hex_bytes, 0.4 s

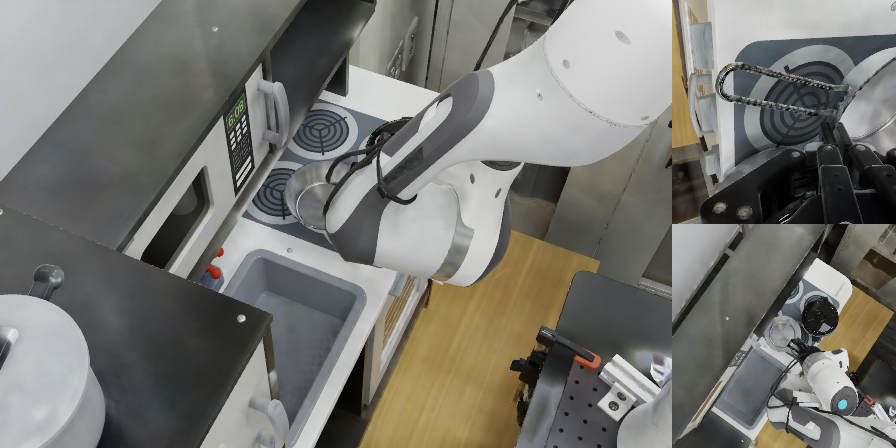R 47 904 689, -32 86 40, -86 -45 26, 5. Camera 1034, 0 81 59, 100 0 0

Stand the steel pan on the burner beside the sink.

8017FA7FE800800800FF9
